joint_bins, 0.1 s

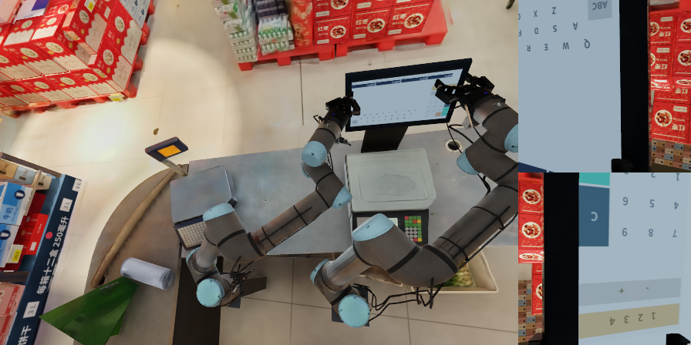R joints 44 -61 60 -145 -29 -25, 790 -605 560, 91 32 -27, -30 95 10, 88. L joints 36 -50 47 -161 -62 -18, 748 -285 559, 88 -41 -23, 38 91 -18, 0. Camera 144 -199 1398, 33 25 -91, 9 -97 -24

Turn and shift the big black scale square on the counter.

128 128 128 129 129 127 254 127 128 128 128 129 128 0
